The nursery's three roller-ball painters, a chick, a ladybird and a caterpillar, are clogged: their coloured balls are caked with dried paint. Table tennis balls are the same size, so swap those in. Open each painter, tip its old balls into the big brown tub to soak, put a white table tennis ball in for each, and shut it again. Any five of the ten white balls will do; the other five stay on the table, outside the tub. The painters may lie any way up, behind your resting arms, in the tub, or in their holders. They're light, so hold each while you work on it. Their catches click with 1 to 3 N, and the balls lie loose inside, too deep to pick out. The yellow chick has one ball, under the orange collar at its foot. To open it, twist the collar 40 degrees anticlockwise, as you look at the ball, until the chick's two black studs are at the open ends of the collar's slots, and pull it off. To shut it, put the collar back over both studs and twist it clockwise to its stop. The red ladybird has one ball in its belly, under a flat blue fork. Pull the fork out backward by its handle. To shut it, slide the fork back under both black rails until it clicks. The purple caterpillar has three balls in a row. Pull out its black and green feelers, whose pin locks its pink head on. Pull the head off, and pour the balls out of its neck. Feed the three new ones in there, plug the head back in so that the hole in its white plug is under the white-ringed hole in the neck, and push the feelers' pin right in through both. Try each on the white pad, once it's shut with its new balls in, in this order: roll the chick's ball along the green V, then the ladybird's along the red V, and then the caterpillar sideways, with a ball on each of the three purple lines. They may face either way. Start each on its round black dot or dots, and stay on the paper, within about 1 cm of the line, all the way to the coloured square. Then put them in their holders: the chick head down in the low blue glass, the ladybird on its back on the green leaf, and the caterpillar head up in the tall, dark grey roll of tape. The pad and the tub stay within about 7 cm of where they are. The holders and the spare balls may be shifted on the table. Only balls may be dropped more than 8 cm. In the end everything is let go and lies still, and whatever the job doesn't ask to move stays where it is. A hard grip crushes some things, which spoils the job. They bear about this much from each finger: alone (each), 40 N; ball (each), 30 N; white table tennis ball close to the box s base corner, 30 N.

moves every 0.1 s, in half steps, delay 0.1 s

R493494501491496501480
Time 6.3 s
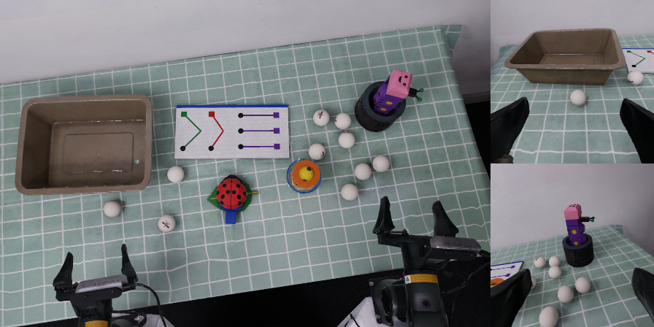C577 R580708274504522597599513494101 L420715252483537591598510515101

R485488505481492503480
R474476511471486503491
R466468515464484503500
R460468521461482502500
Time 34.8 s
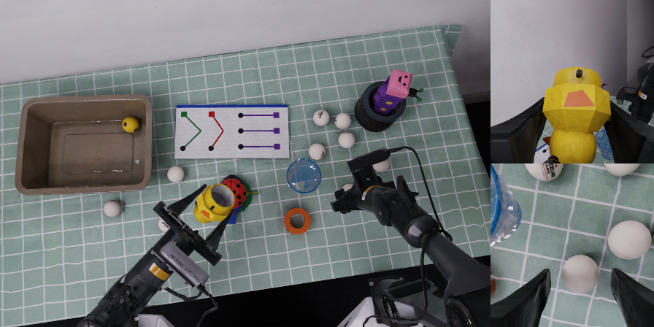C577 R560746285491597524595501533059 L484679272568487572574515434059

R496516505
R496516505
R497512503
R496506500
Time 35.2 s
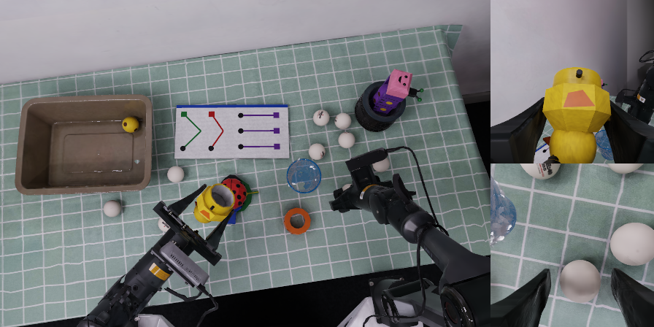C577 R560748285491597524595501533059 L484679272568487572574515434059

hold
hold
hold
R498500499500500500495
R500500500500500500495
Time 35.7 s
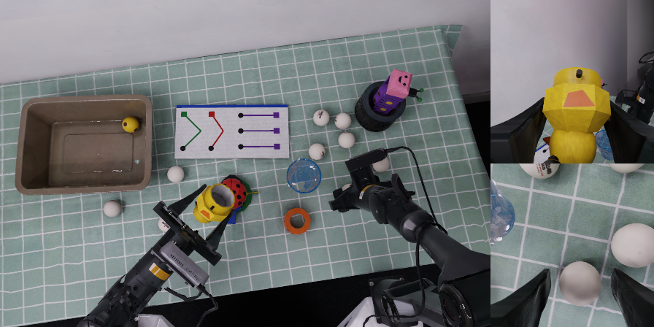C577 R560749286491597524595501533057 L484679272568487572574515434059

R502500501500500500492
R500500500500500500492
R500500500500500500492
R500500500500500500492
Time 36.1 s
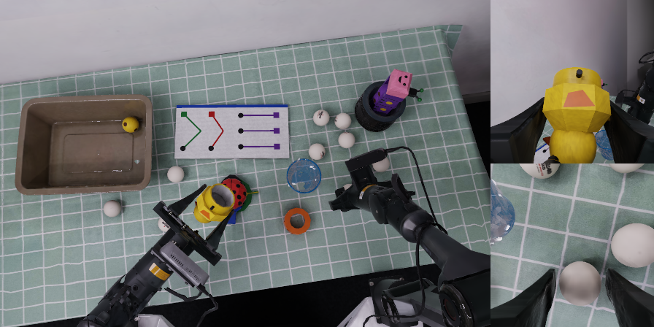C577 R560749286491597524595501533046 L484679272568487572574515434059

R500500500500500500492
R500500500500500500492
R500474500500500500492
R500448500500500500492
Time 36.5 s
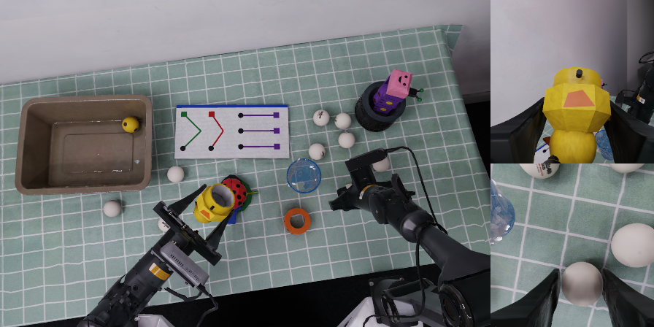C577 R560748285491597524595501533039 L484679272568487572574515434059

R488416504501502503495
R474396511503502508506
R447386513503504514500
R429384511503506519500
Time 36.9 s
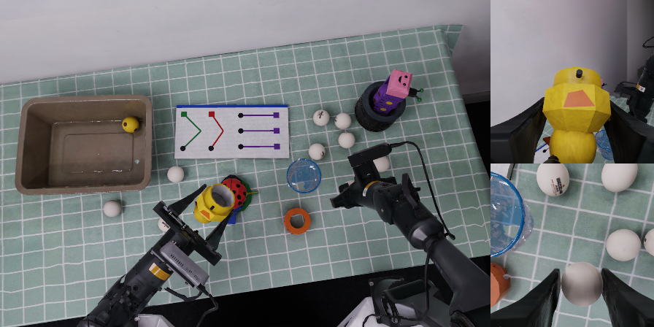C577 R556734287488596525594503533039 L484679272568487572574515434059

R415384503501508524500
R411386497502508529500
R409386490500506528500
R407384485499506530500
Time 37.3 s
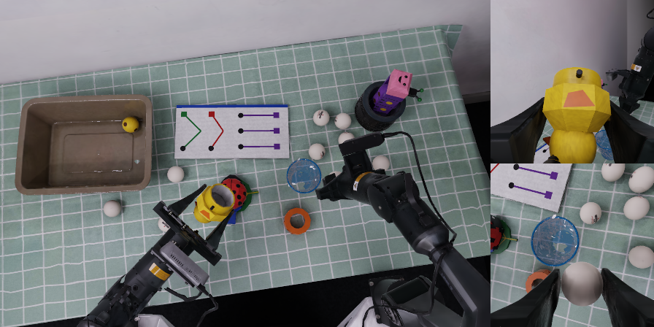C577 R542717287476593527594516530039 L484679272568487572574515434059

R408384483499506530500
R410382482499504530500
R410382482499504530500
R412382482500504528500
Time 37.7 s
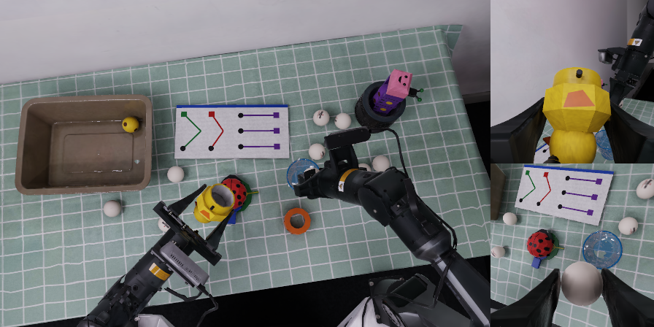C577 R526700286462588527591531527039 L484679272568487572574515434059

R412384484500504528500
R411388486500506528500
R412390484498506527500
R410390482497506529500
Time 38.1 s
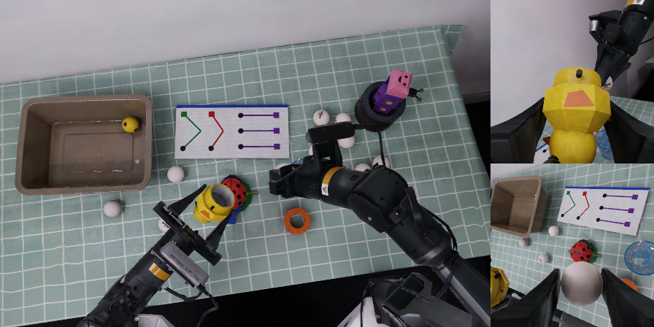C577 R510682284449581529585546525039 L484679272568487573574515434059

R411398475498504527500
R412408472496504526500
R430446470497504518500
R451480476498502510500
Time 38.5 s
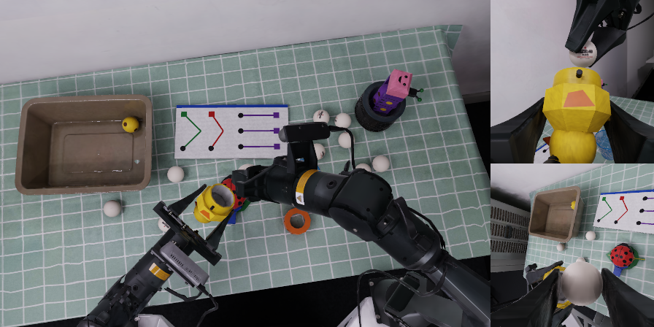C577 R494668279437573528578559522039 L484679272568487573574515434059

R466498482501502507500
R477496493504502506500
R486502497
R490508498
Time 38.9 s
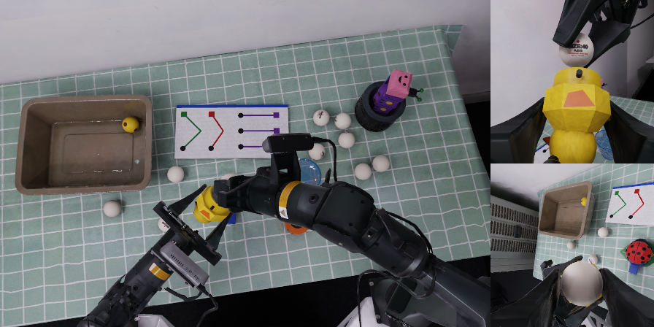C577 R489669276435571528576561521039 L484679272568487573574515434059

R492510499
R492508499
R492508499
R492508499
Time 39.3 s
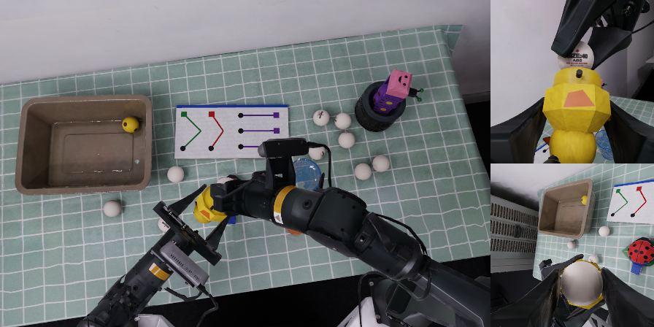C577 R488671275435571528576561521039 L484679272568487573574515434059

R494506500
R496502500
hold
R500496504
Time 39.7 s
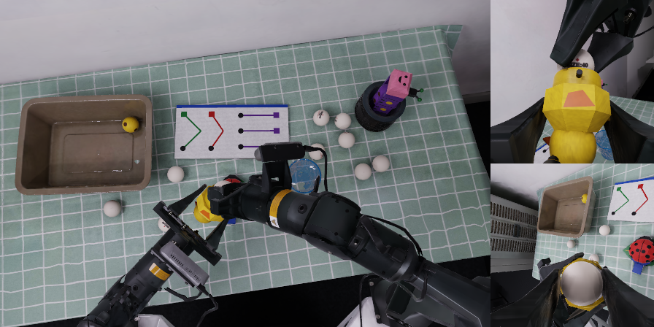C577 R487673274436571528576561521039 L484679272568487573574515434059

R500496504
R500496504
R500496504
hold
